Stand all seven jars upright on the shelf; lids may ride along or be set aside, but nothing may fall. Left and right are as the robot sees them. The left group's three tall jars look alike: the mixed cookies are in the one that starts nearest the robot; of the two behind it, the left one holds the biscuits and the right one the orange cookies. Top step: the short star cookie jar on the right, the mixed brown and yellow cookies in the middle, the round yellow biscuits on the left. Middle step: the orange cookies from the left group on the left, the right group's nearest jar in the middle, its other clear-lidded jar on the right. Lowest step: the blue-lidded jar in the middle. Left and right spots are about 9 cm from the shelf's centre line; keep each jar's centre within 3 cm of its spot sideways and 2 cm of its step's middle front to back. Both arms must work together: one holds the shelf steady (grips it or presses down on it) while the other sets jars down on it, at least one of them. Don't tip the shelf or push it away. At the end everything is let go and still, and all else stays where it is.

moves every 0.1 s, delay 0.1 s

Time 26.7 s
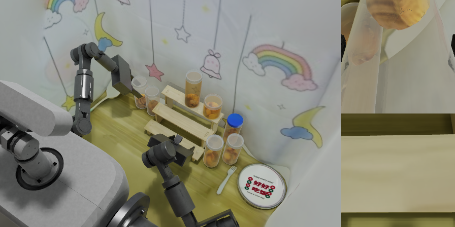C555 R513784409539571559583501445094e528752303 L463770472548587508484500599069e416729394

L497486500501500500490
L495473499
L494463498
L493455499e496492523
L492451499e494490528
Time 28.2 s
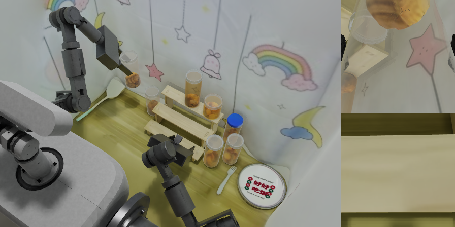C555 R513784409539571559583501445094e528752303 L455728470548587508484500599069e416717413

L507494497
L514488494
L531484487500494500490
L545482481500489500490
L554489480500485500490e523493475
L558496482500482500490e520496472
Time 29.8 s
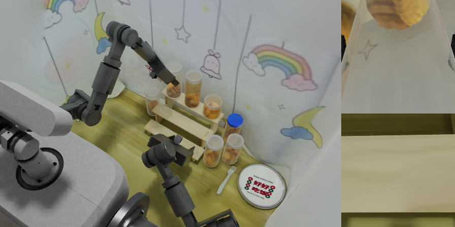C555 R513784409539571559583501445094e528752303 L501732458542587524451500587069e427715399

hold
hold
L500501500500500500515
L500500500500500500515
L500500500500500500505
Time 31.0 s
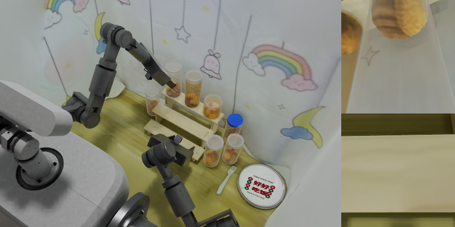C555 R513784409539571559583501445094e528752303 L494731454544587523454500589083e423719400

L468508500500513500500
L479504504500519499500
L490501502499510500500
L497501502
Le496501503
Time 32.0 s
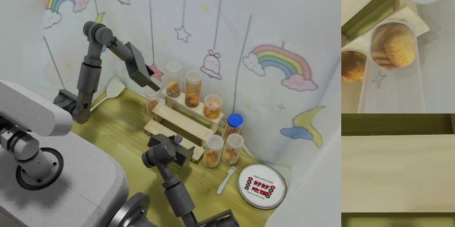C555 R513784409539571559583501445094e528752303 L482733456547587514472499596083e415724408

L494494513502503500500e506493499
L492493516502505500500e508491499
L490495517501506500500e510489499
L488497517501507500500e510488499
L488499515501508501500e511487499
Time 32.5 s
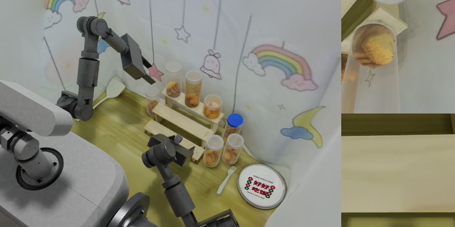C555 R513784409539571559583501445094e528752303 L477731465548587512484495599083e419719407

L487501514500509501500e511486499
L487504510500510501500e511485499
L487507506499511500500e511486498
L489508502498512500500e510486498
L490509499498511500500e509487499
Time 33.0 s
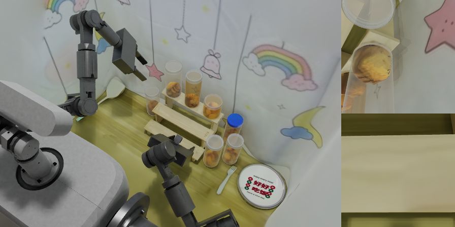C555 R513784409539571559583501445094e528752303 L470735469548588501506496600083e425711406

L492510496498511500500e508488498
L494510494498511499500e507489498
L495509493498510499500e506490499
L496508493498509499500e505492499
L498505494498506499500e503494500
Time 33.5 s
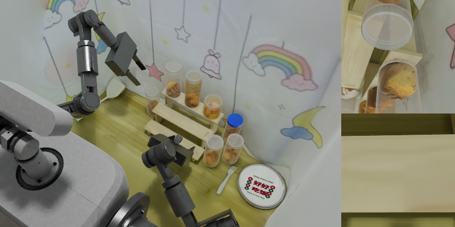C555 R513784409539571559583501445094e528752303 L467740466548587489524499597083e428707405

L499503496499503499500e501497500
Le500499500
hold
hold
hold
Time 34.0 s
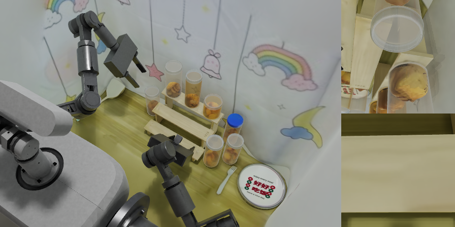C555 R513784409539571559583501445094e528752303 L467741464548587487527500596083e428707405

hold
L504509499499500498507
L508518498499500496507
L513529495497500490500
L516538494495500485500e480534493
L516542493497500491500e479534493
L514542495
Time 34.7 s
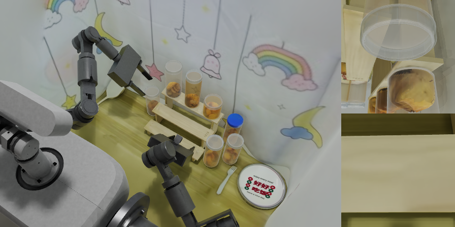C555 R513784409539571559583501445094e528752303 L474757463561577483527500596089e424715401

L513532495
L509525496
L507518497e487515500
L505513498e485516502
L502508500
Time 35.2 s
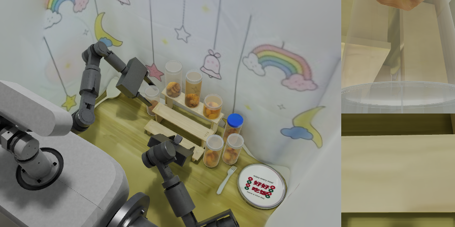C555 R513784409539571559583501445094e528752303 L480769461562577483528499596089e420723398

L501502500
hold
hold
L499500497500500500464
L498500493500500500464
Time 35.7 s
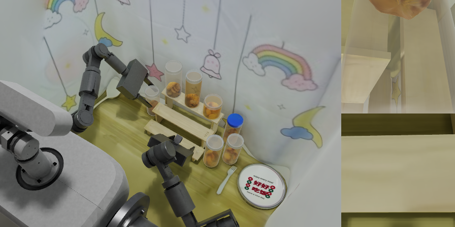C555 R513784409539571559583501445094e528752303 L480770461561577483527499596070e418725398

L499500495500500500484
L500501498499500500490e494505501
L498491499500500500490e493505504
L495482499500500500490
L493468497
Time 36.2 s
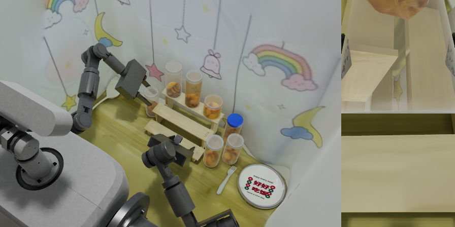C555 R514784409539571559583501445094e529752303 L478767459561577482527500596065e417726399

L491455496
L492455497e498495512
L493460497e495497514
L494472498
L496481500
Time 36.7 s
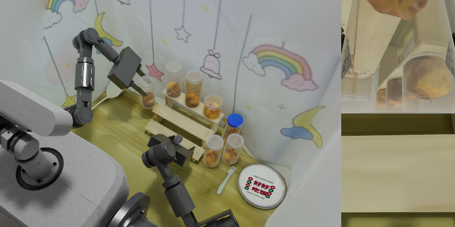C555 R514784409539571559583501445094e529752303 L474746457562577482527500596065e417723403

L498491500
L500498500e496502503
Le496503502
hold
hold
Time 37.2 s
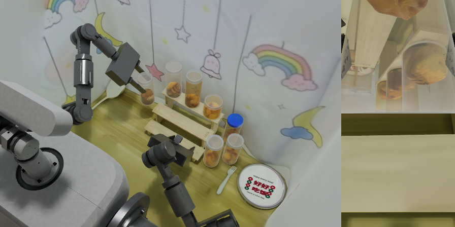C555 R514784409539571559583501445094e529752303 L474743457562577483527500596065e418723403

hold
L505498493500496500490
L511495485500492500490
L515496483500484500490
L515497485500476500490e503519457
L514498487501475500490e499520458
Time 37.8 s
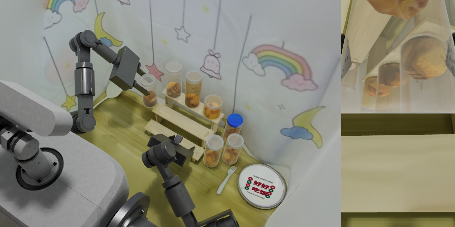C555 R514784409539571559583501445094e529752303 L479741451564577498502501600065e421726391

L512499489501475500490
L514498490500475500490
L516498490500475500490e488519475
L518501491501481500490e487517485
L521505491501486500490
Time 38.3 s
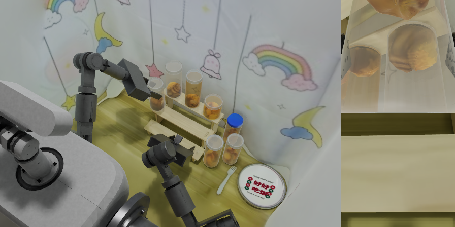C555 R514784409539571559583501445094e529752303 L488741446558576529455500589065e418734375

L512510495500492500490
L504514498e484513507
L501512500e480515516
L499509501
L499504501
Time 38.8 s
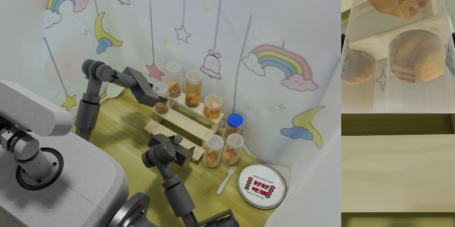C555 R514784409539571559583501445094e529752303 L490746445556576532451500587065e414739374

Le496503505
Le496502505
hold
hold
hold
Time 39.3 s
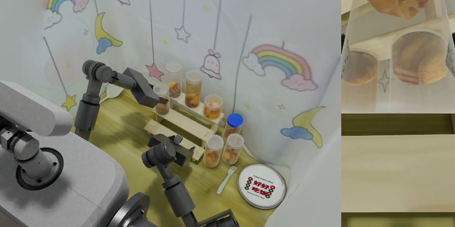C555 R514784409539571559583501445094e529752303 L490746445557576531451500587065e412739375

L500500500500500500515
L500500500500500500515
L500500499500500500505
hold
hold
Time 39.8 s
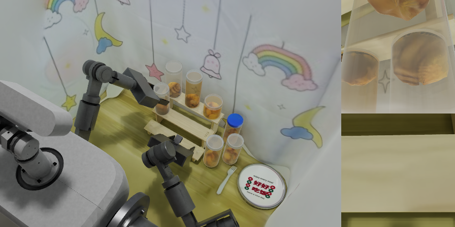C555 R514784409539571559583501445094e528752303 L491746445557576531451500587079e411740374

hold
L494497496
L487494492501498500500
R498496495 L484500484501492499500e482515491
R497492490 L483507478501487498500e476520482
R491496472 L487521474503480498500
R484501455 L493531471504474497500
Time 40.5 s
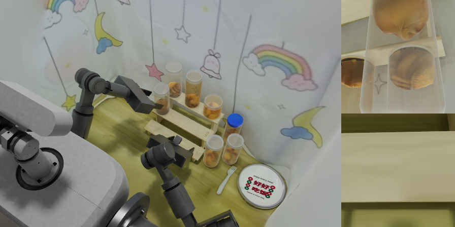C555 R512781403539571559583501445094e528753299 L483748436550574545433500575079e404746366

R482502443 L498532469503479498500e477512455
R482500438 L500528471502484498500e479510476
R489492446499502500500 L500518479501492499500
R498484456499504500500e480508469 L499510484501498501500
R512471475500505500500e482503486 L499504493e492506515
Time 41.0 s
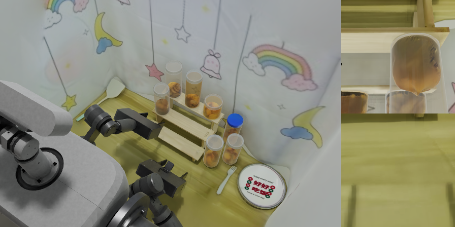C555 R506778374541571558581500442094e524758286 L482760424539570560417499555079e396751349

R523462488500506500500 L500501498e493507528
R533454505501506500500
R539452517501506500500
R541453524500504500500 Le496503521
R540455527 Le495504526
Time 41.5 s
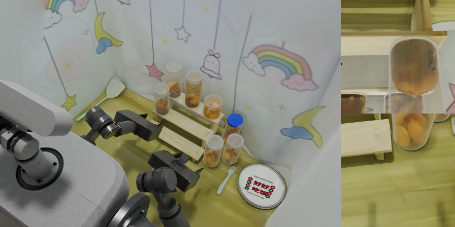C555 R524756377546572552576499435094e524754296 L483761421540571559417500556079e394752355

R537459527
R533464524
R523475518 Le496502524
R515484512 Le496502528
R508493505
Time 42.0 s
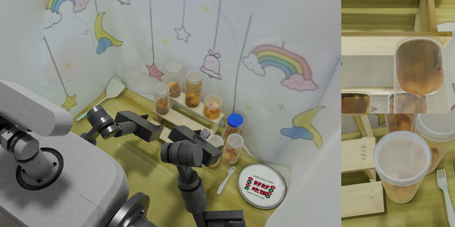C555 R538740388546572553576500435094e532746313 L483760422539570559417500556079e393753362

R502498501
hold
hold
hold
hold
